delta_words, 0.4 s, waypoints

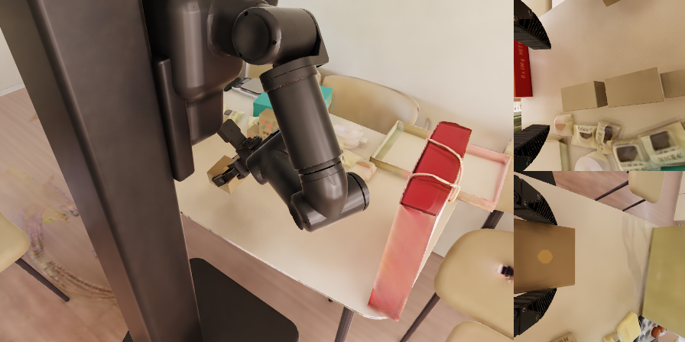R -101 796 941, -49 69 54, 61 -18 77, 86. L 130 656 1093, 27 92 -29, 70 2 72, 103. Camera 905, 0 65 76, 100 0 0

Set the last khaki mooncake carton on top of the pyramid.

R right 69 up 41 near 64 tipaway 16 ccw 13 tipright 14 close 3 L left 51 up 53 near 20 tipnear 12 cw 19 tipright 12 close 1
